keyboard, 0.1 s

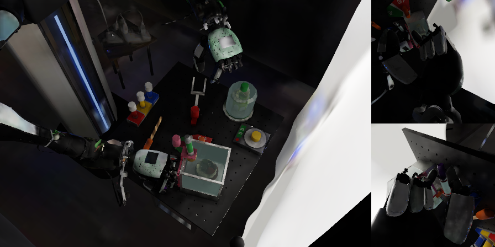R -65 875 287, 41 89 19, -91 39 14, 24, tips 41 99 68, 44 48 73, 24 75 5, 38 75 -8, 53 71 -22. L 66 726 591, -52 77 -37, 58 0 -81, 35, tips 21 -104 76, 22 -42 77, 16 -73 12, 32 -74 0, 49 -73 -10. Camera 902, 0 87 50, 100 0 0

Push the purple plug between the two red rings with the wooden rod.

R> r1 z7 L> z6
